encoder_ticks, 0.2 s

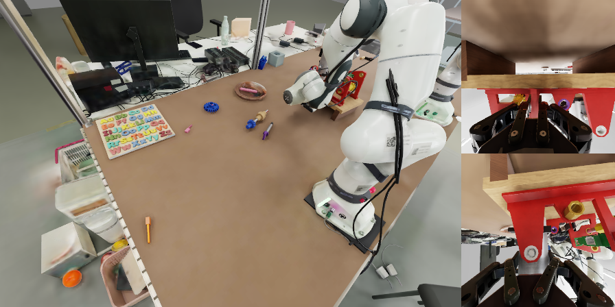R joints 9 20 13 -120 95 125 47, 526 -102 193, 5 94 -35, -99 10 12, 65. L joints -31 35 -2 -122 -111 108 -20, 393 -6 119, -12 -98 -13, 99 -12 1, 19. Camera 4 1086 669, 47 -45 -76, -62 -78 7
2155,2280,2193,682,3129,3469,2585,65,1694,2445,2021,658,789,3281,1817,19

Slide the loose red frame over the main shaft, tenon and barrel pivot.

2155,2280,2193,682,3129,3469,2585,24,1688,2452,2019,666,783,3285,1810,0
